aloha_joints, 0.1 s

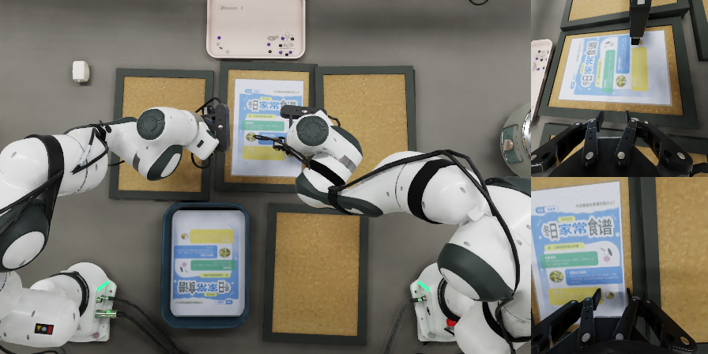R joints 37 29 9 -121 -11 153 60, 405 -93 32, 4 4 -100, -9 -100 -4, 55. L joints -10 30 -27 -132 3 177 54, 454 125 45, 14 -35 -93, -99 -4 -13, 50. Camera 209 -1 1267, 9 0 -100, 0 -100 0
[-0.169, 0.522, -0.474, -2.303, 0.060, 3.088, 0.944, 0.56, 0.641, 0.514, 0.150, -2.107, -0.186, 2.672, 1.040, 0.62]

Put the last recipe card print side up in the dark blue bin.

[-0.182, 0.496, -0.457, -2.346, 0.079, 3.114, 0.961, 0.56, 0.659, 0.523, 0.127, -2.094, -0.198, 2.681, 1.081, 0.62]
